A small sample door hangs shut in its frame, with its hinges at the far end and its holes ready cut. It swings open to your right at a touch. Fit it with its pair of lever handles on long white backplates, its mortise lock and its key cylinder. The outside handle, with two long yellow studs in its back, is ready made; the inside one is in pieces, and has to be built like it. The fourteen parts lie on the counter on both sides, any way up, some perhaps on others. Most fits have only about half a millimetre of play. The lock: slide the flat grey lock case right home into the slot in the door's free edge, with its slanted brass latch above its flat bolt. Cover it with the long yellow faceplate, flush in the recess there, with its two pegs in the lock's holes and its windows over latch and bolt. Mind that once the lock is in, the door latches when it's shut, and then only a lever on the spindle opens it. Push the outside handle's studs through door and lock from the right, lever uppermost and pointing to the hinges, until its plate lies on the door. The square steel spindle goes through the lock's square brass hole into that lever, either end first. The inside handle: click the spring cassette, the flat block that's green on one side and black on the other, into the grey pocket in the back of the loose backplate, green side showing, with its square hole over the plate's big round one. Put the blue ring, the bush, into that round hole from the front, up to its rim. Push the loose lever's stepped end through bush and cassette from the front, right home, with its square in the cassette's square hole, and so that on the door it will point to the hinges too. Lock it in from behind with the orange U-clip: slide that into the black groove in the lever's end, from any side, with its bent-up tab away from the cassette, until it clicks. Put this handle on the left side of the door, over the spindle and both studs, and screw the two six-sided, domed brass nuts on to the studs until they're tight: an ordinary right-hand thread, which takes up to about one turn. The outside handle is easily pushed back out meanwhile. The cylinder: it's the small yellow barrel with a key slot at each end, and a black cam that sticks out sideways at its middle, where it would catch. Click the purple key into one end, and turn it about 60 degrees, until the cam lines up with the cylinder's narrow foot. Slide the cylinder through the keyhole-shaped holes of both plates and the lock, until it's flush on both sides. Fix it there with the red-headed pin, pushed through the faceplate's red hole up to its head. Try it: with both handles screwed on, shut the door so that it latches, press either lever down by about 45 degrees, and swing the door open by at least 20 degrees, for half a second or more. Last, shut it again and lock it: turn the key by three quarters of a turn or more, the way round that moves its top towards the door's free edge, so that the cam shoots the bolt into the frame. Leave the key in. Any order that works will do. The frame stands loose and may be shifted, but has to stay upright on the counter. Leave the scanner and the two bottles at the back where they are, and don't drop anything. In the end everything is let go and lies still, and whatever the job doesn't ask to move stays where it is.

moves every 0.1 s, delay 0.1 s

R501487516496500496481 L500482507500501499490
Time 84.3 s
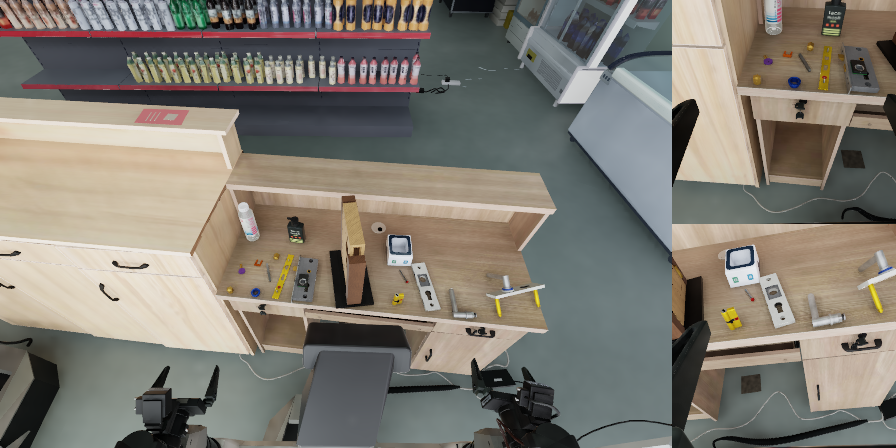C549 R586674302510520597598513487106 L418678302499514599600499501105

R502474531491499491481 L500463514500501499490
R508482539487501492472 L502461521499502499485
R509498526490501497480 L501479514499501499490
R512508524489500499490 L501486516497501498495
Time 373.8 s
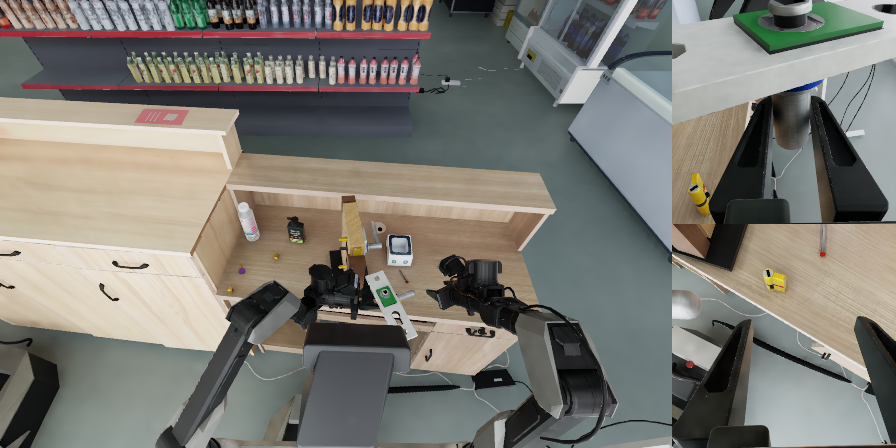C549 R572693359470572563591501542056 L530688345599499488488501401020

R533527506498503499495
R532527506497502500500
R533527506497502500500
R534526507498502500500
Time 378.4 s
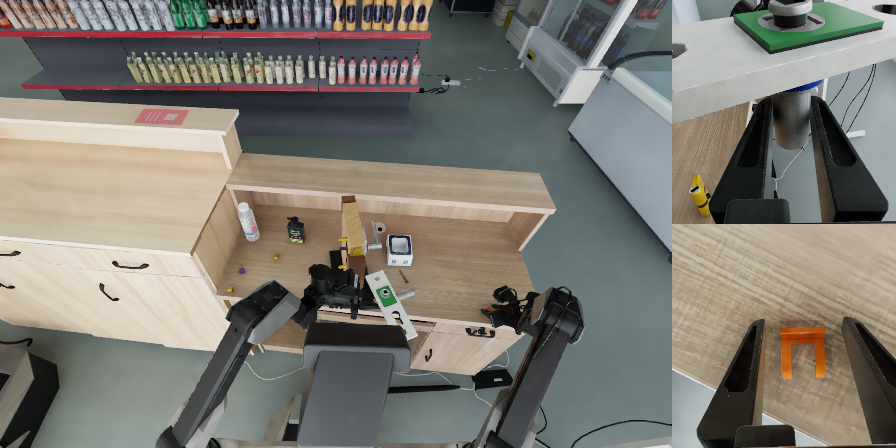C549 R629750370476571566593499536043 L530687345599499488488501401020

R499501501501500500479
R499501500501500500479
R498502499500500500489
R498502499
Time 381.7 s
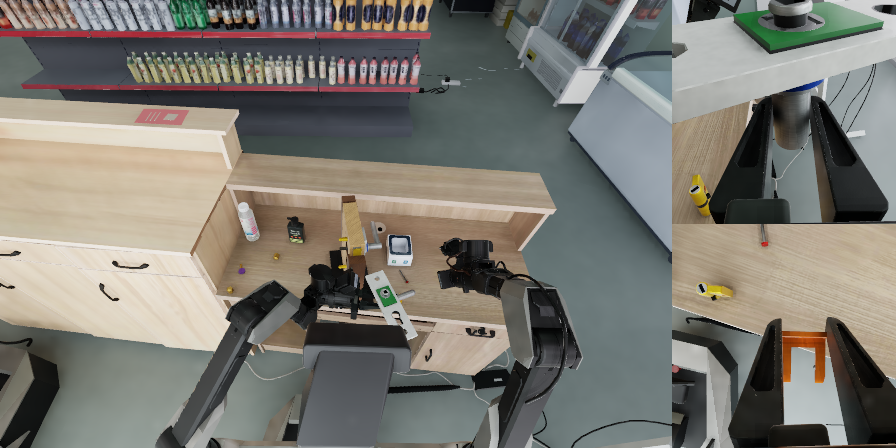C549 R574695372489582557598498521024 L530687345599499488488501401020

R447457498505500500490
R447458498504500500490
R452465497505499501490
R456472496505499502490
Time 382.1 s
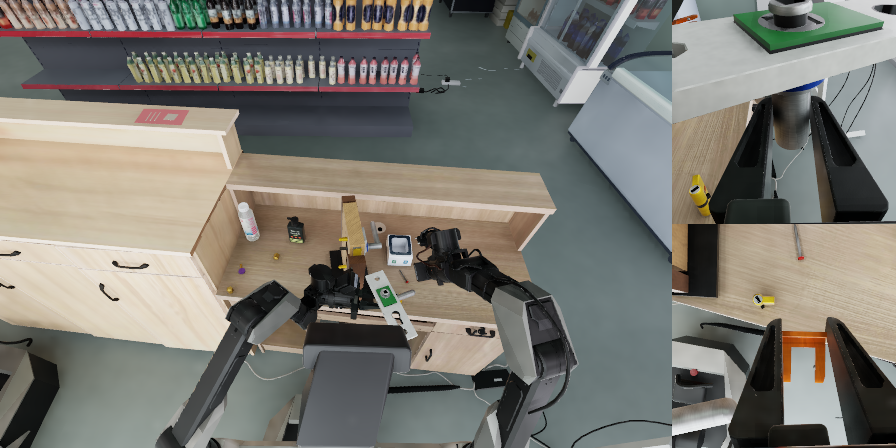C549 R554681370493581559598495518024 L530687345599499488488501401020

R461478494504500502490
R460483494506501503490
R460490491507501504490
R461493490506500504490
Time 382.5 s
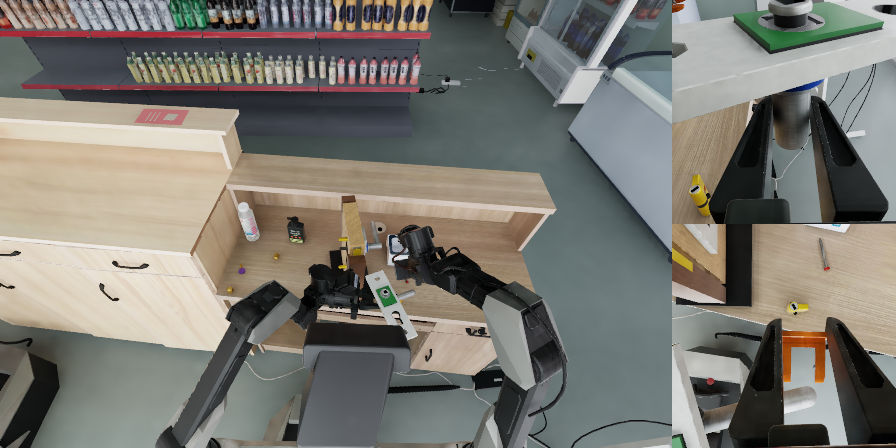C549 R541677366495577563599496514024 L530687345599499488488501401020

R474494493504500503490
R478495495504500503490
R480495495505501504490
R479496494504500504490
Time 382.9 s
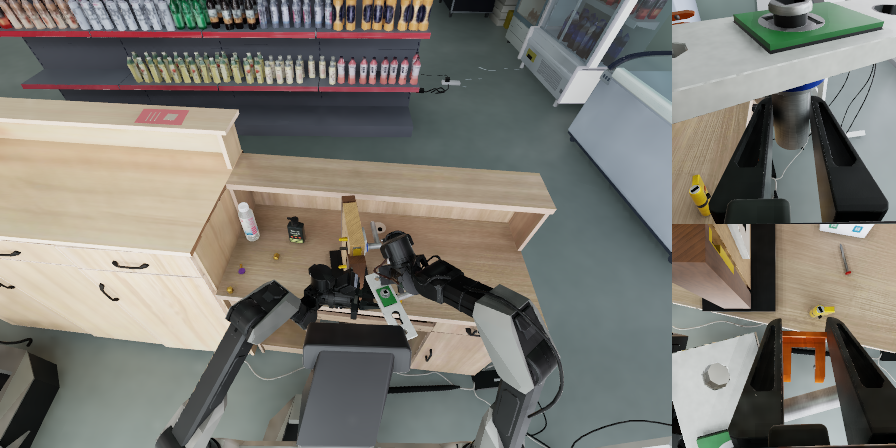C549 R534677364494575566599497512024 L530687345599499488488501401020

R483496495504500503490
R483497495503499503490
R486497495502499503490
R487497496501499503490
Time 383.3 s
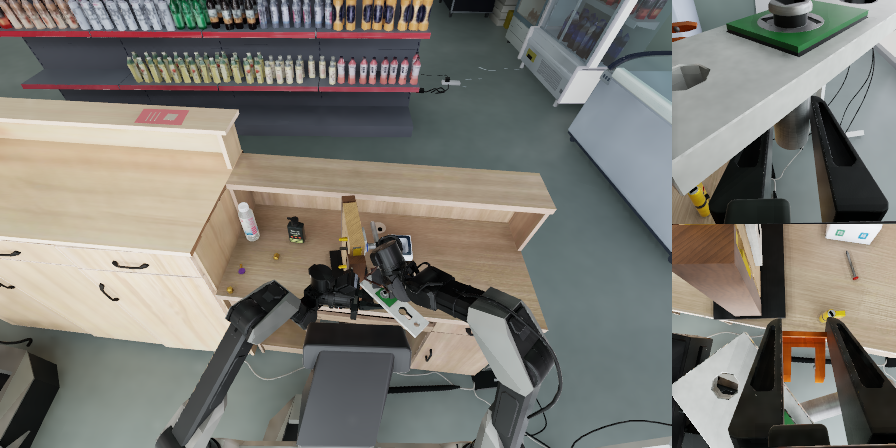C549 R530676363496572570599496509024 L531687344599498488488501401020

R488498495501499503490
R489498496501498503490
R492497494501498503490
R495496492
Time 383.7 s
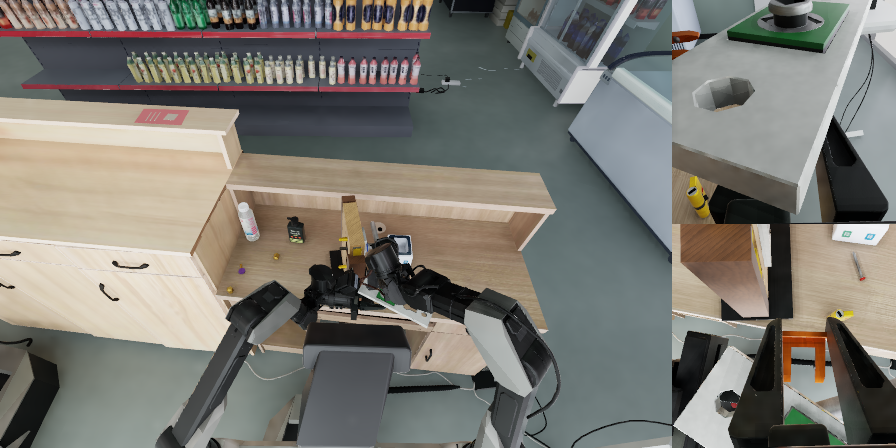C549 R528676362495571570600497509024 L531687344599499488488501401020

R496496493
R496495495
R497495497 L499500502
R497495497 L499500502
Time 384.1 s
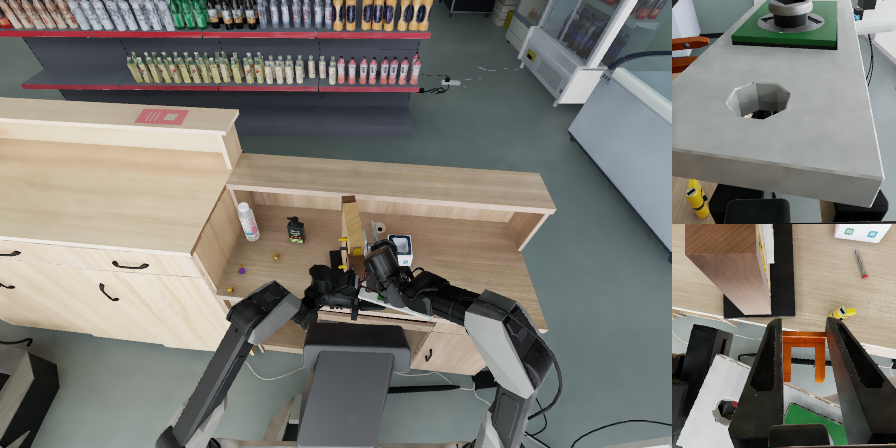C549 R527677361495571570600497510024 L531687344599498487487501401020

R497495497 L499500502
R497495497 L499500502
R498496498 L499500502
R499498499 L499501502
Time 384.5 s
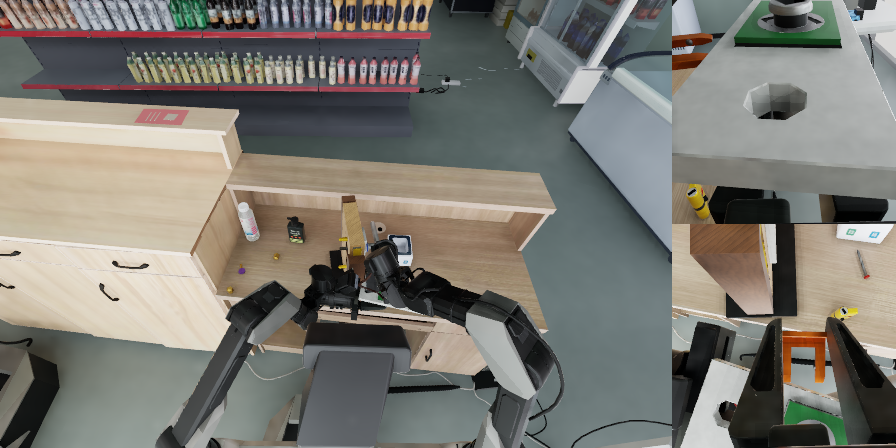C549 R527676360494571570599499510024 L531687344599498487488501401020

hold
hold
hold
R502500503
R505500506
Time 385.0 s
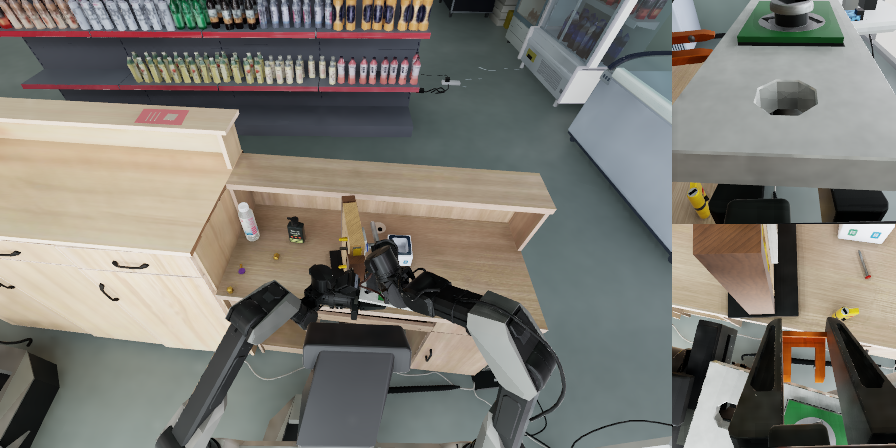C549 R527675360493571570599499511024 L531687344599498488488501401020

R508500508
R510500508
R509499508
R507499509
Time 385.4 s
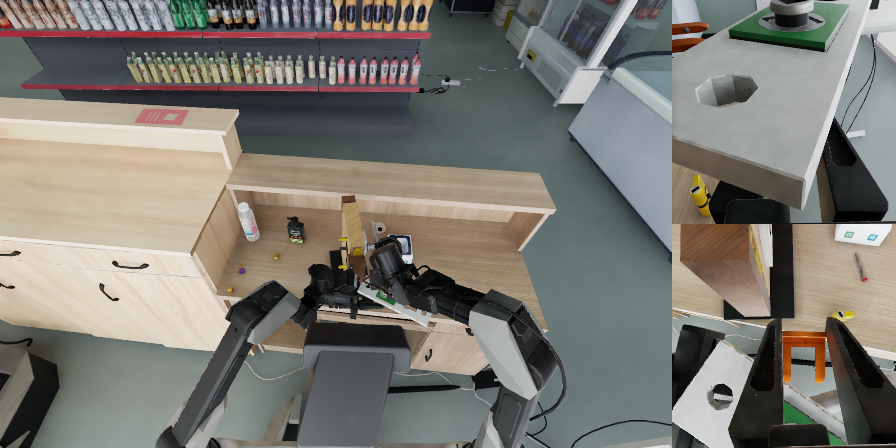C549 R530676362493571570599499511024 L530687345599499489489501401020

R507498509 L502500498
R507498510 L502499497
R507498511 L502499495
R507498512 L502499495
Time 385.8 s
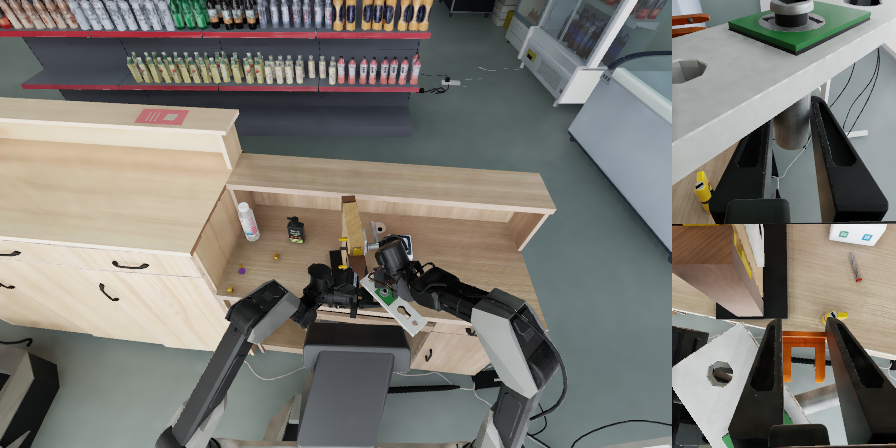C549 R532676364493572569599498512024 L530688346599499490490501401020

R507496512 L501499496
R506494511 L501499496
R506495510 L501499497
R506491509 L501499498
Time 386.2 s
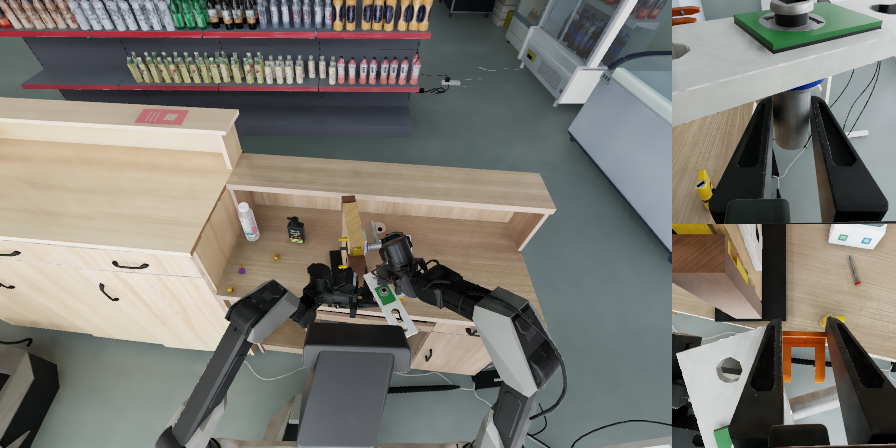C549 R534676365492572569599499513024 L530688346599499490490501401020

R505485508
R504487508502502500490
R504492507502502500490
R504497506
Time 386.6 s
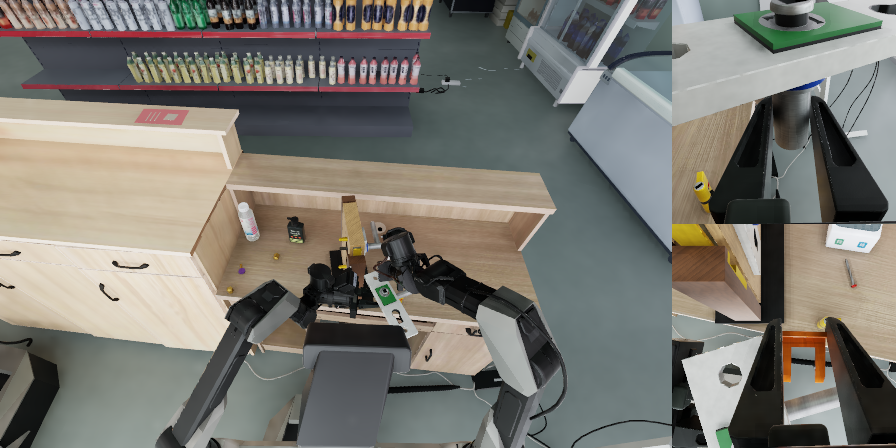C549 R534673366492572569599499512024 L530688346599499489489501401020

R503498507
R503497507
R503497507
R502499505
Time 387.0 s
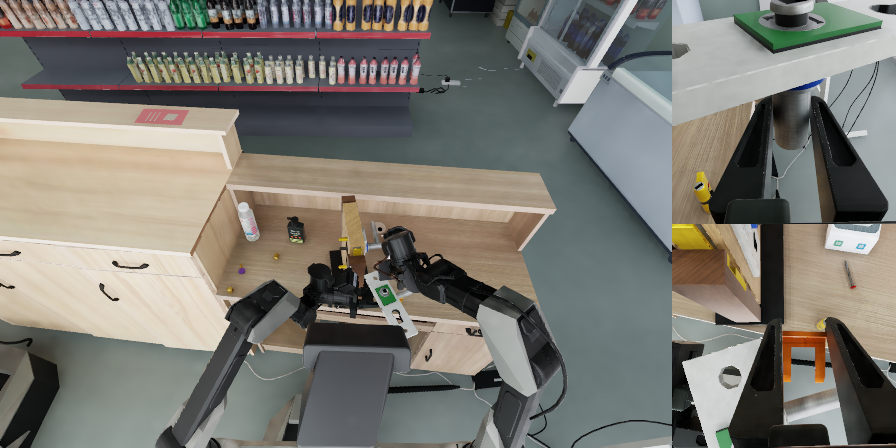C549 R534672366492572569599500512024 L530688346599499489489501401020

R502500503
R501501502
hold
hold
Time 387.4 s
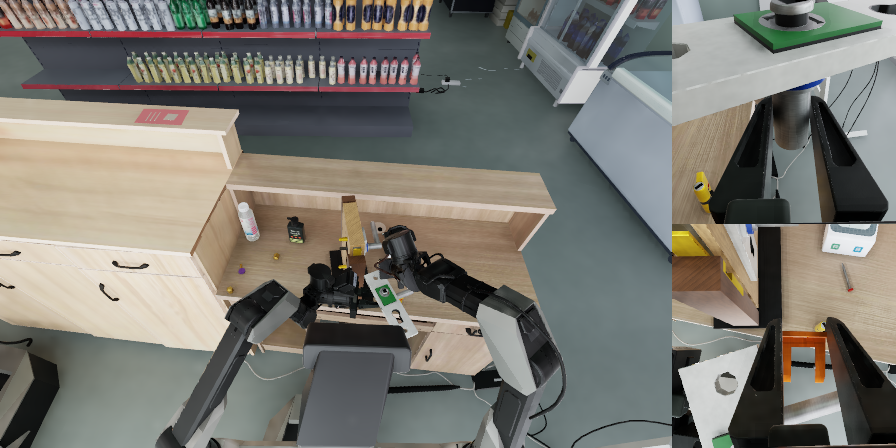C549 R535672367493571570599499511024 L530687346599499489489501401020

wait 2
R495501494501499501490
R490502489502499501490
R488502485502498501490
R486499484502497501490
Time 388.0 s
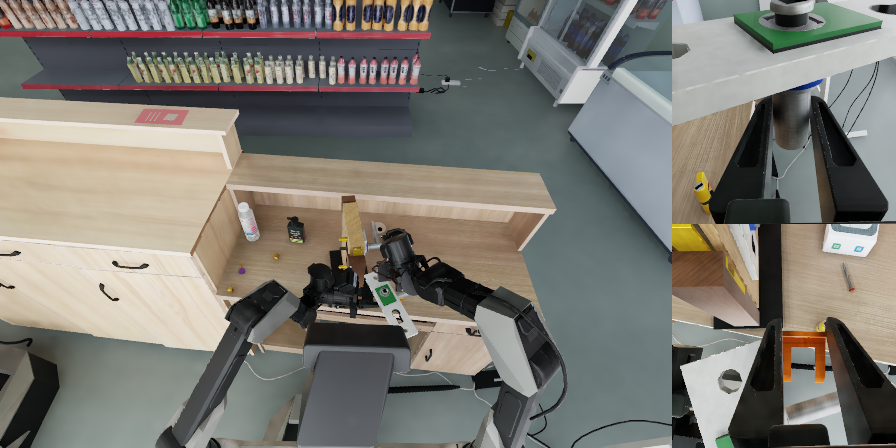C549 R532673364492570571599499512024 L530687346599499489489501401020

R488499485502497501490
R489499487501497502490
R492499489
R493498491501499501490
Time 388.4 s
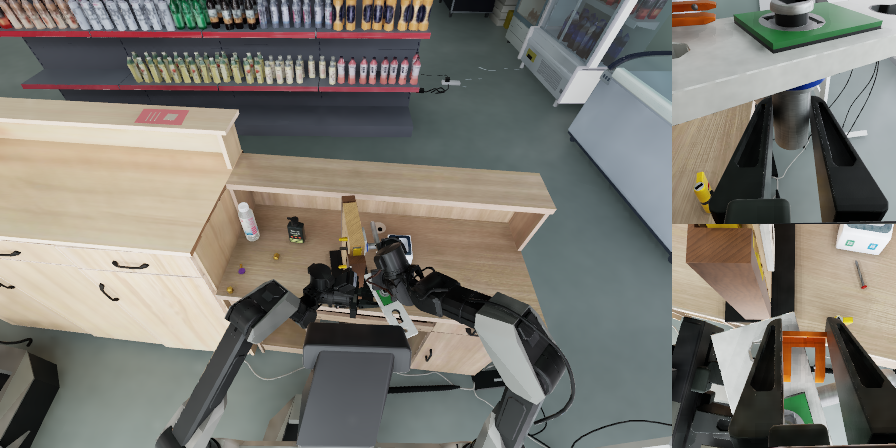C549 R529674361490569572599499514024 L530687346599499489489501401020

R494498492
R494499491501499501490
R496498493
R498498493
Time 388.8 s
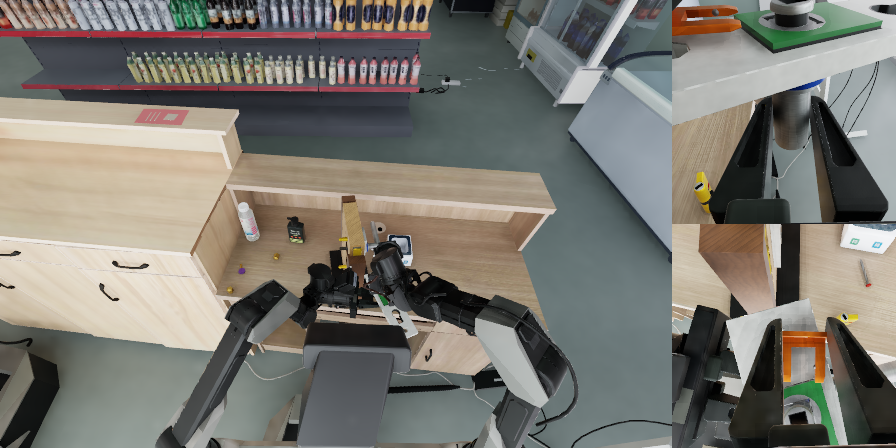C549 R527674359490568572599499515024 L530687346599499489489501401020

R499498493
R499498494
R499498496
R499498498
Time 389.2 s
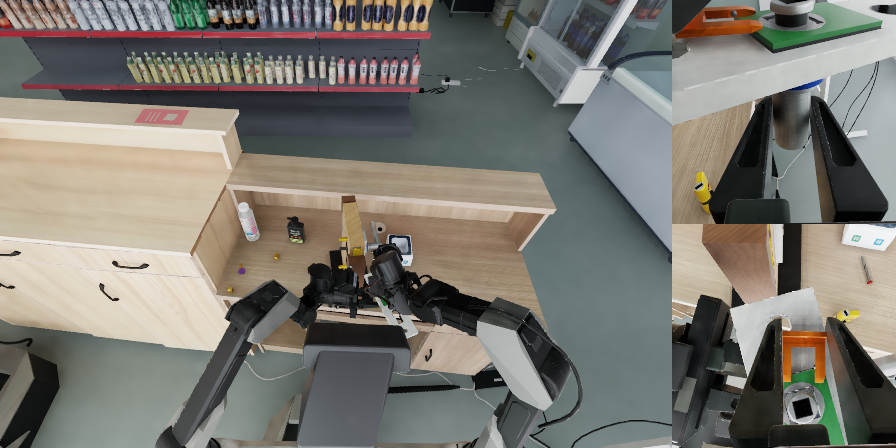C549 R527674357489568573599499515024 L530687346599499489489501401020

R499498498
R499498498
R499498498
R499499499
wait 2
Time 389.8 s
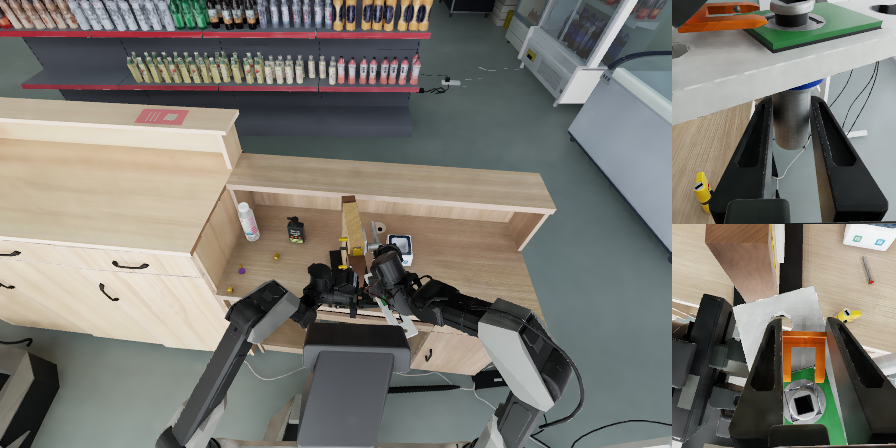C549 R527674357489568573599500515024 L530687346599499489489501401020

hold
R500501499
R501502498
R501503497
R501502497
R500501496
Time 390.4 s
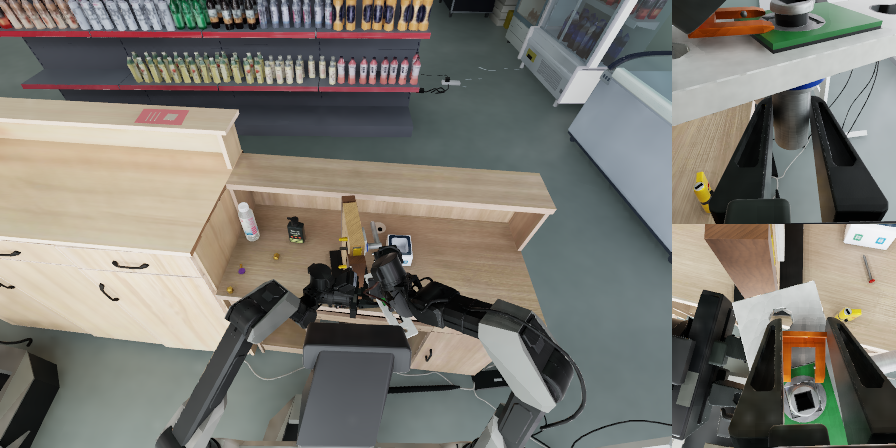C549 R527674356489568573599500515024 L530688346599499489489501401020

R500501496
R500501495
R501501495
R501501494
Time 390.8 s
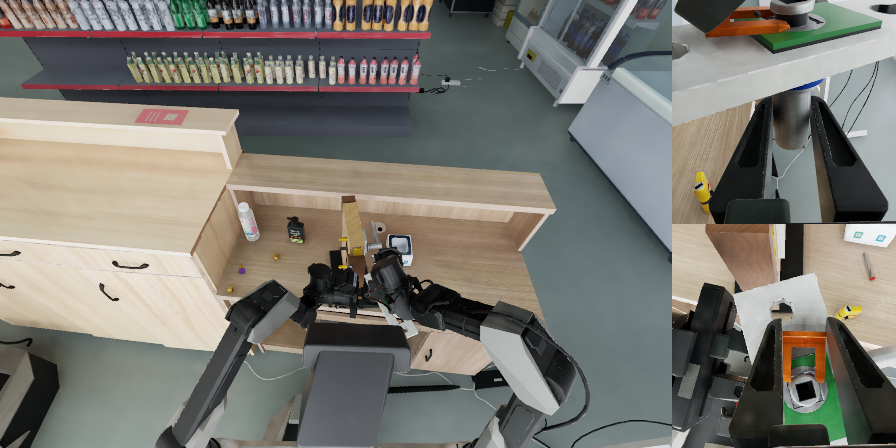C549 R527674355489568573599500515024 L530687346599499489489501401020

R501502493
R501501492
R501501492
R500501494
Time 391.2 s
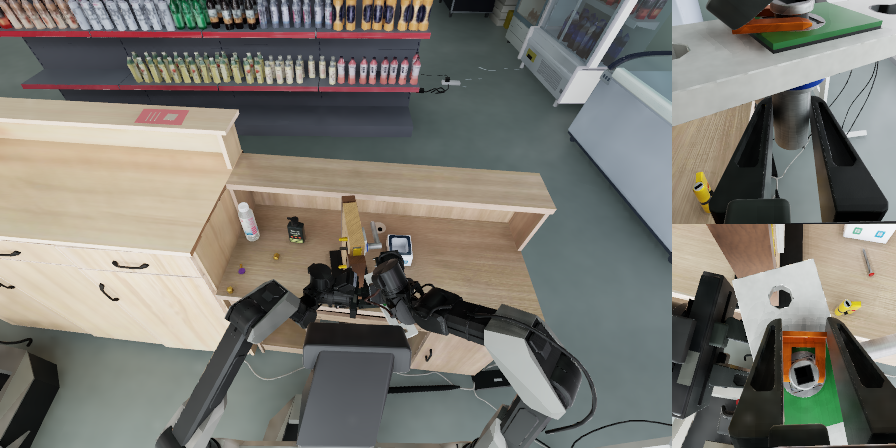C549 R528674352489567573599500514024 L530687345599499489489501401020

R500501495
R500501495
R500502494
R499502494
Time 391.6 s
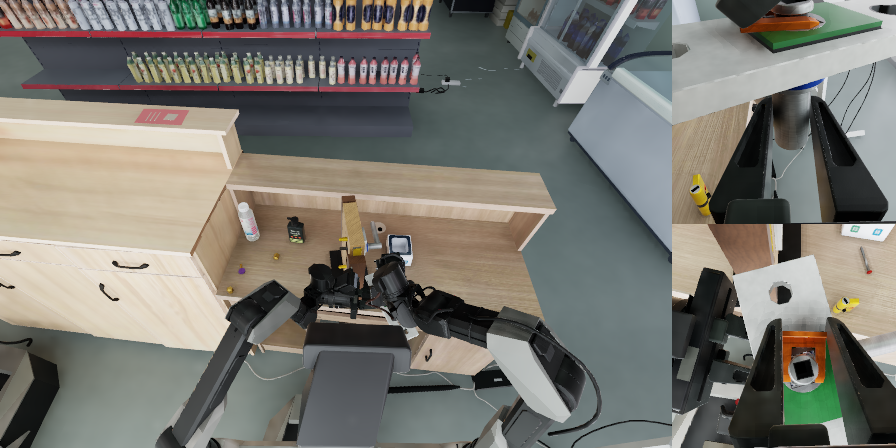C549 R528674351490567574599500514024 L530687345599499488488501401020

R499501495
R499501497
R499501499
R499502499
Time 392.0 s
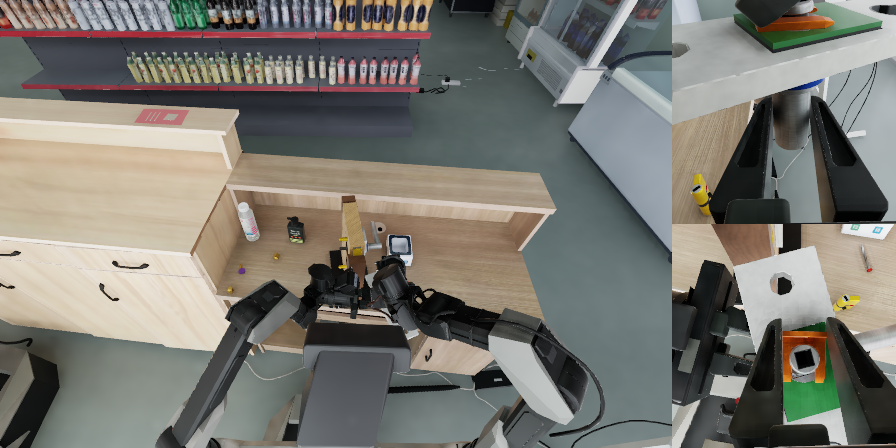C549 R528674350489567573599500514024 L530687345599499488488501401020

R499502499
R499502499
R499502499
R499501499
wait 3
R500501499500499500507
hold
R500501499500500500516
R500501500500500500516
R501500501501500500509
